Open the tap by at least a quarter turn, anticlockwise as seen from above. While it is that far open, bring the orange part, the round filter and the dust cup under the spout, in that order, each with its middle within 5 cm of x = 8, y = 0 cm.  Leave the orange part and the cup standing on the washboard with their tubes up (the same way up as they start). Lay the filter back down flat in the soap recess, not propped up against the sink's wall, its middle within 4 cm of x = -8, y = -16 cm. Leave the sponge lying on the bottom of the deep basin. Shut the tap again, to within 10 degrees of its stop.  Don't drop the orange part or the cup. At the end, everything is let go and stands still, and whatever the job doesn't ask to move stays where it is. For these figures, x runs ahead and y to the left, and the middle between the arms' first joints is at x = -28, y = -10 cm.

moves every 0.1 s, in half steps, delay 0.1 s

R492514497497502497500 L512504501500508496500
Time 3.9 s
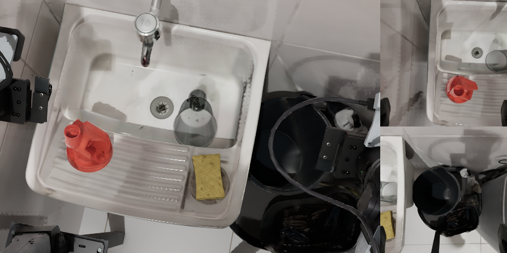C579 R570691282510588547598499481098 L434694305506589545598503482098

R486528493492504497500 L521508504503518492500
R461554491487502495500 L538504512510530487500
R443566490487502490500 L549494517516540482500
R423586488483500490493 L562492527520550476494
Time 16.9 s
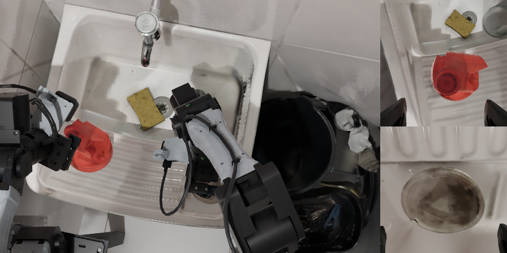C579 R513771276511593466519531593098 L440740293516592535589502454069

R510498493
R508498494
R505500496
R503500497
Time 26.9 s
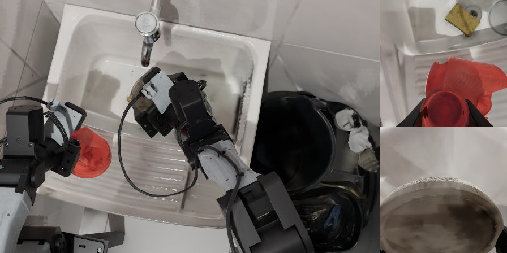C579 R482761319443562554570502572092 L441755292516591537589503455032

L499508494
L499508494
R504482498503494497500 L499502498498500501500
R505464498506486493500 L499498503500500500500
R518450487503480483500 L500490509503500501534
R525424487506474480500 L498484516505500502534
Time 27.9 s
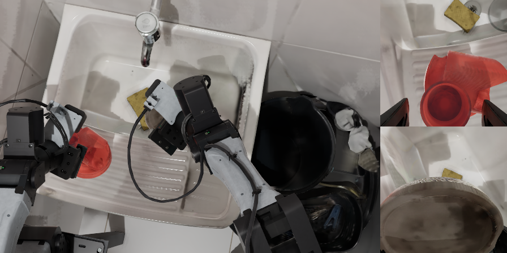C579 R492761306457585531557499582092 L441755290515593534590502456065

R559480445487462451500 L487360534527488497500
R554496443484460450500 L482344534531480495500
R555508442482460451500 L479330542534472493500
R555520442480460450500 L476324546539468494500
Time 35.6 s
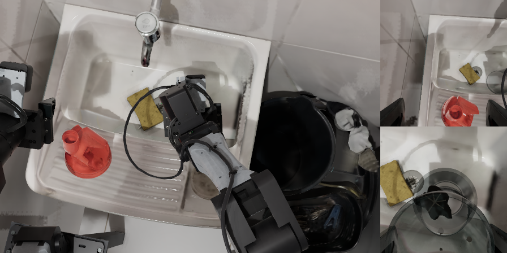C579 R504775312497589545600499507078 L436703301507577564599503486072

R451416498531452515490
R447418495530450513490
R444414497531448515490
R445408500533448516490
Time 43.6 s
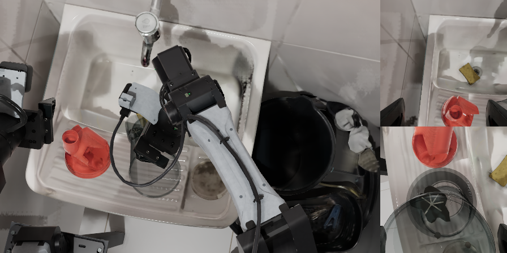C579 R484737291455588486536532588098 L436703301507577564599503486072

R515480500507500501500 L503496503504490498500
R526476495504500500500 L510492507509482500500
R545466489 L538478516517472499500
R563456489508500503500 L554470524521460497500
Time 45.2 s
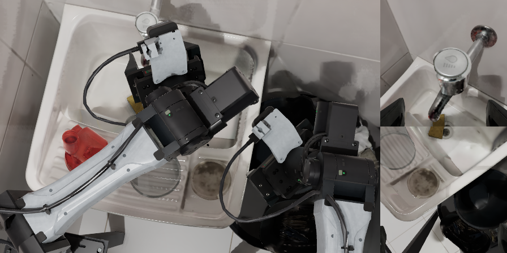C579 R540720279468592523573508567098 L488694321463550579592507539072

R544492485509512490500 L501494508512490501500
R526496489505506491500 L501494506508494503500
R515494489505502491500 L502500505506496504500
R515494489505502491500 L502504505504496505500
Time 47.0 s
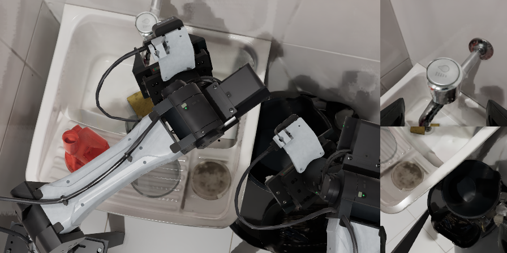C579 R548718277475592529578501562098 L489693322459544580590504544072

hold
hold
hold
hold
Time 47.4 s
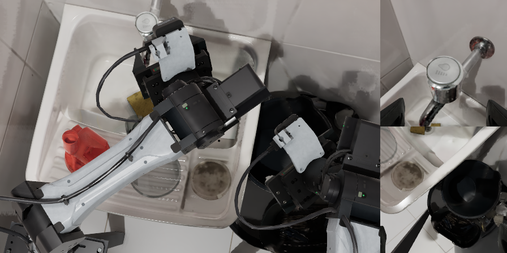C579 R548718277475592529578501562098 L489693322458544580590505544072

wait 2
L491506509498498501500
L484512518496496502500
L476526526494494505500
L470536531490492507500
L469540538489490505500
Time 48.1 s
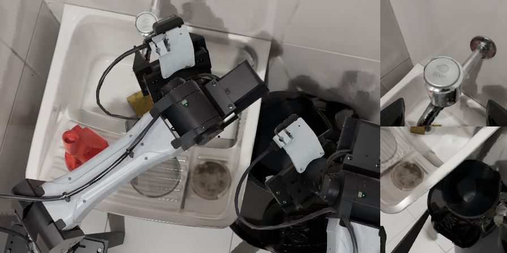C579 R548718277475592529578501562098 L488695324458544579589506545072

L473540543491490500500
L479540542491490500500
L485542535490492502500
L494534525492496501460
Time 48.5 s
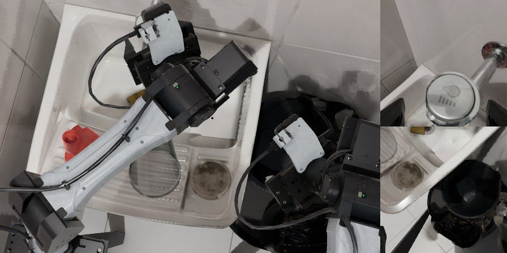C579 R548718277475592529578501562098 L483699330453545576587507550072

L497524517493498499460
L496518511494498501481
L490516507494498505493
L494500505499498503493
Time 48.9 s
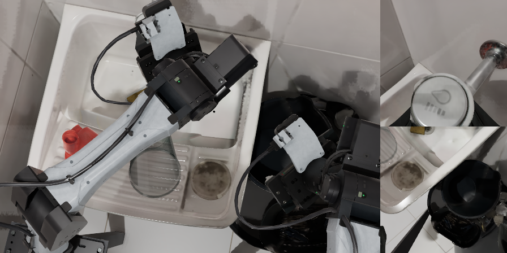C579 R548718277475592529578501562098 L484700332454546576586504550040

L496486502503496503493
L489496500497500503490
L482504499490504507490
L483508497487516510490
L482514495482530514504
L487516495482546514500
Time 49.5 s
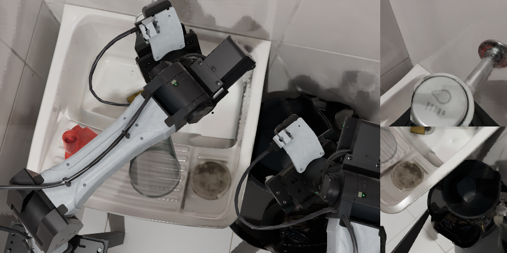C579 R548718277475592529578501562098 L484700332455546577587504549040

L491518495482558514490
L496516495484568514504
L502514495486572513500
L504512494490574511500
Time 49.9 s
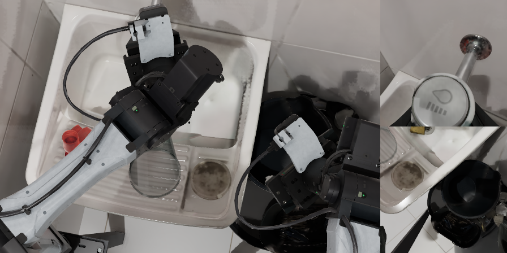C579 R548718277475592529578501562098 L485700332480545587598502521039

L508510494493574510500
L509508491495574509500
L511506491499574507500
L512502488500574504500
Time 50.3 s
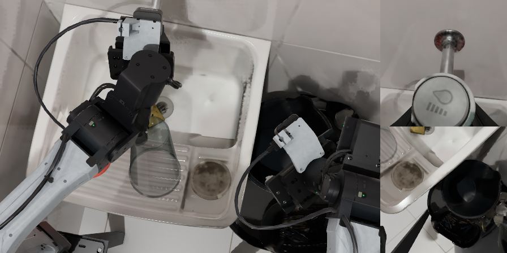C579 R548718277475592529578501562098 L485700332512546588599503486039

L514500487502574504500
L513498485501574502500
L513494485503574501500
L514488487504574500500
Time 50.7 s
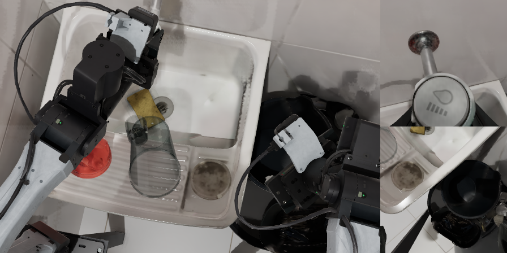C579 R548718277475592529578501562098 L486700332541546579588504453039

L516480491505574498500
L514476492507574497500
L511472491509574496500
L510470493513574494500
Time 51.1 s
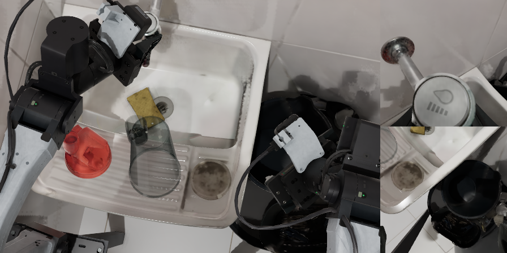C579 R548718277475592529578501562098 L486700332565546561567504426038

L508466494515574493500
L506466499518572492500
L505462502522570490500
L503464507522566490500
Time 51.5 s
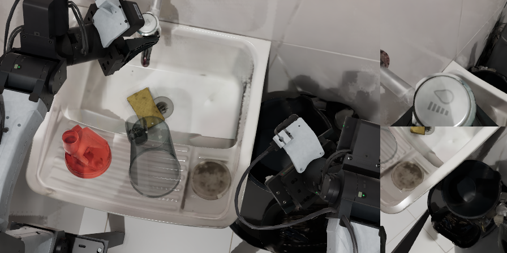C579 R548718277475592529578501562098 L487700332582546535537503407038

L502466510524564489500
L500468511518552487500
L500470511515540485500
L500472509509526485500
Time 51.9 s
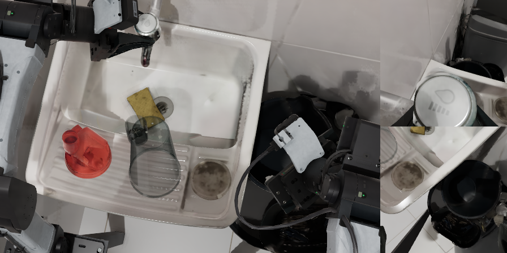C579 R548718277475592529578501562098 L487700331588548508508502400038

L499474507506516484500
L500474509506508484533
L500474509506504484532
L496468502504502485517
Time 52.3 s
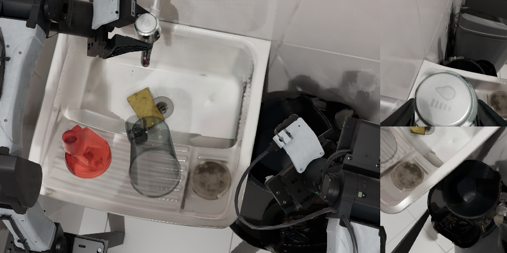C579 R548718277475592529578501562098 L486701331588547502501502400061

L490464493501498487500
L473464493495490489500
L457464486490482491500
L449460474489470496500
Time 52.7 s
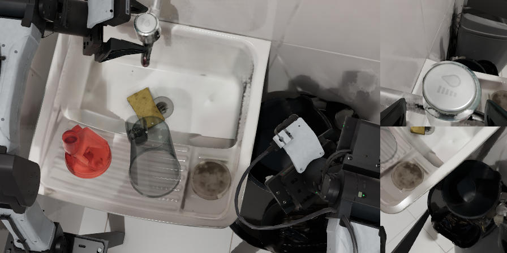C579 R548718277475592529578501562098 L483701332588547504504501400070

L447454465491460500500
L455452454494452501500
L464456448492448501500
L476460456492456497500
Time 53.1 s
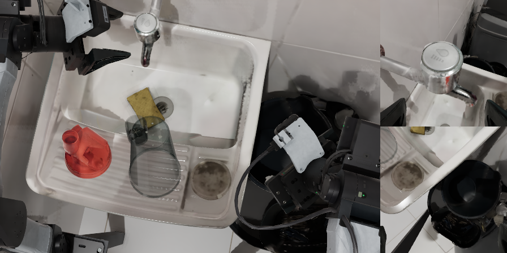C579 R548718277475592529578501562098 L475697327585549522523504403070

L485462472494464496500
L492476488491478495500
L497488493491486495500
L500492496493494494500
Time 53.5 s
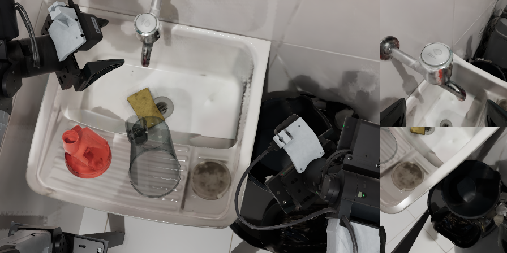C579 R548718277475592529578501562098 L472692323579549537539505408070

L502488495496496495500
L504484494499500494500
L503482492499500494500
L505482491
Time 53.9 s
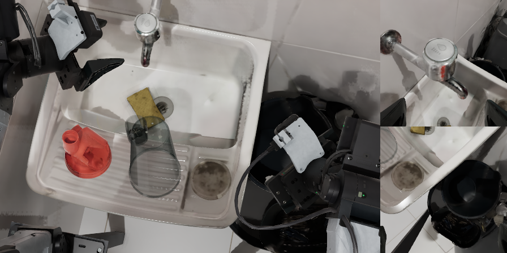C579 R548718277475592529578501562098 L472693323578550537542502409070

L506484493
L505488496
L504492498
L504494498
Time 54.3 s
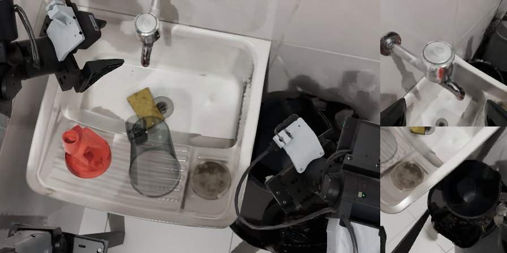C579 R548718277475592529578501562098 L472692323579549537542501409070

L502494499
L500496500
hold
hold
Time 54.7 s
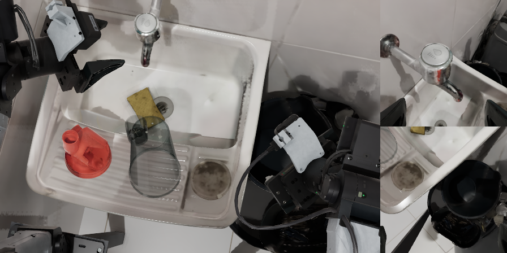C579 R548718277475592529578501562098 L472691322579548537542501409070

hold
hold
hold
hold
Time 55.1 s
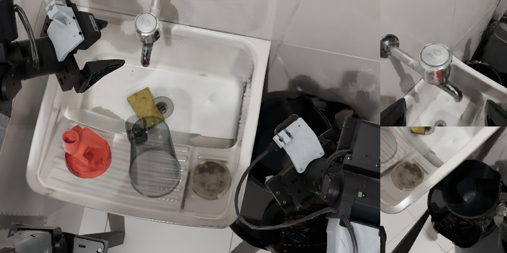C579 R548718277475592529578501562098 L472691322579548537541501409070

hold
hold
hold
hold
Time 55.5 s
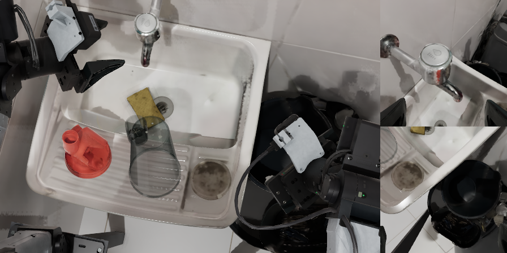C579 R548718277475592529578501562098 L472691322579548537541501409070

hold
hold
hold
hold
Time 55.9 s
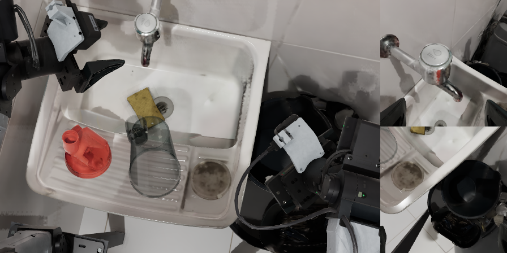C579 R548718277475592529578501562098 L472691322579548537541501409070

done
